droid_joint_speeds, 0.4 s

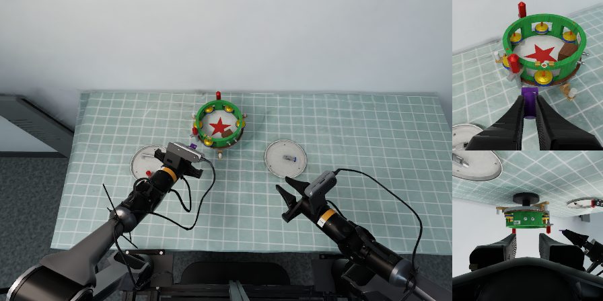R joints 39 57 -12 2 -18 -2, 223 -109 169, 69 59 -40, -65 76 0, 29. L joints -22 75 -27 16 -10 -12, 328 167 147, 77 -30 -57, -42 -91 -8, 11. Camera 36 50 851, 39 1 -92, 2 -100 0

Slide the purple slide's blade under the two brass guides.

[0.00, 0.00, 0.00, 0.00, 0.00, 0.00, 0.70, -0.02, 0.19, -0.06, 0.06, -0.16, -0.12, 1.00]
